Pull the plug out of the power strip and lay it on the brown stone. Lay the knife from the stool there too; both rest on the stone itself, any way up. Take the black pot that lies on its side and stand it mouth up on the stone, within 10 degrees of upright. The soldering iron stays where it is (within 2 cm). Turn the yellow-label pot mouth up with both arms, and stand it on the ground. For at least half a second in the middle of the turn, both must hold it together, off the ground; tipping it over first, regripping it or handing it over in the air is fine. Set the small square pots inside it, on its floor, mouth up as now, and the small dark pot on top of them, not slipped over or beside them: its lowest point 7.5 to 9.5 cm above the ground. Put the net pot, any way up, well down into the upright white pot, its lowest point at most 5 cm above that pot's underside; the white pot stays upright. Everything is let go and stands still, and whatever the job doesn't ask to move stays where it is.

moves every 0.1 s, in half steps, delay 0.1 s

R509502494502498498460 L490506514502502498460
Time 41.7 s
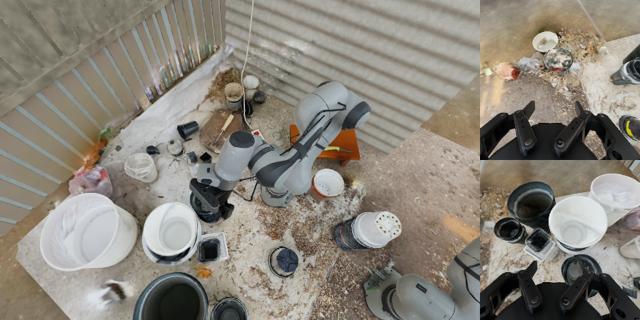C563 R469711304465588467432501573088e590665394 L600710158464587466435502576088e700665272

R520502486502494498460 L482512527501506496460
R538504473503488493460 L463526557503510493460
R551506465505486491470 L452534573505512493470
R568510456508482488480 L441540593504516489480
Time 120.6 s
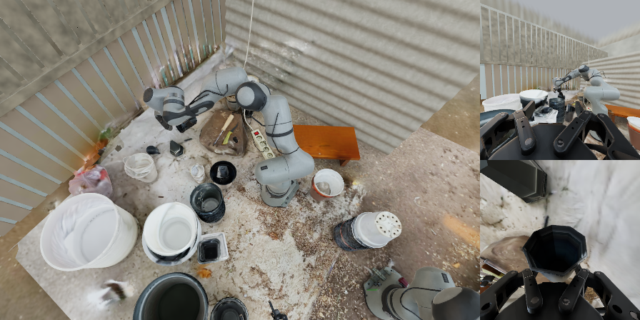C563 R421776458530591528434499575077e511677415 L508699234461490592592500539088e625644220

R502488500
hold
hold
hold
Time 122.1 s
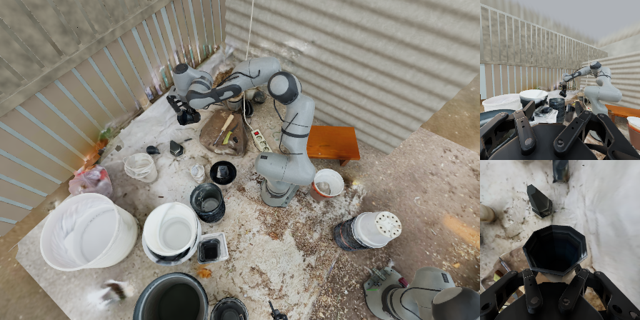C563 R429765455490600501445494583077e546671418 L508699234461490592592500539088e625644220

R541496481472512547490
R545500480474510547490
R545500480474510547490
R545502480474512547490
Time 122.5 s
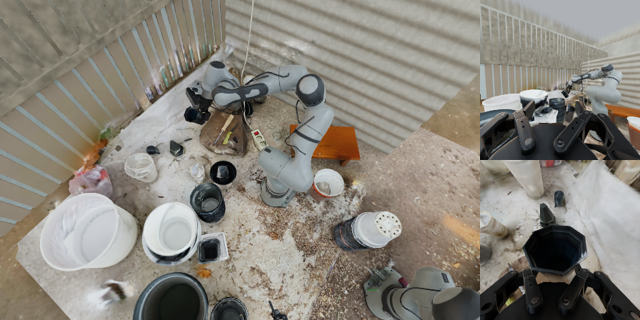C563 R438764453457589483455494589077e574682419 L508699234461490592592500539088e625644220

R547502480472512549490
R544516482475510545490e606622466
R538528485478510540490
R519542491488506522490
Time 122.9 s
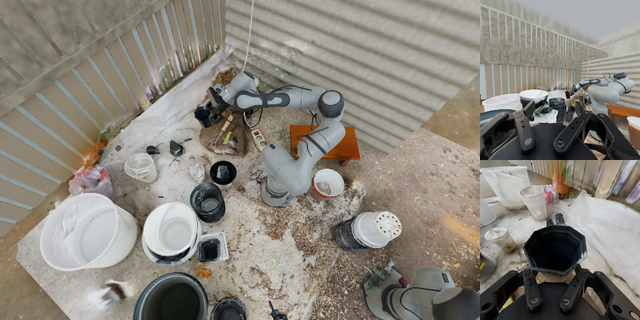C563 R448766450429565473464499593077e597703414 L508699234461490592592500539088e625644220

R505546493496502511490
R496536499
R494524501e490492510
R500512500e495488505
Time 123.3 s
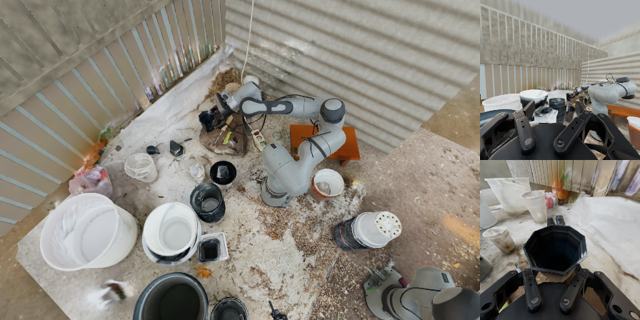C563 R450774449423558472466500594077e602713411 L508699234461490592592500539088e625644220

hold
hold
hold
hold
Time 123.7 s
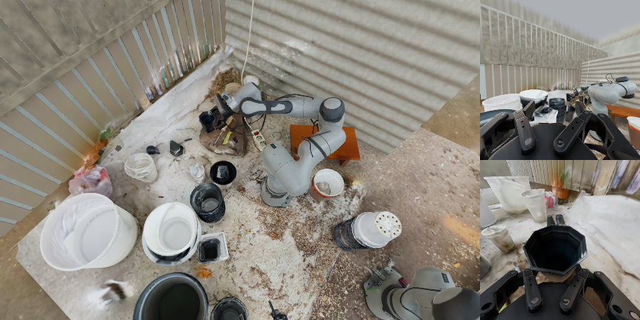C563 R450775449423558472466500594077e601712412 L508699234461490592592500539088e625644220

R500502500498500500514
R500502500500500500512
R500500500500500500512
R498500500500500500505
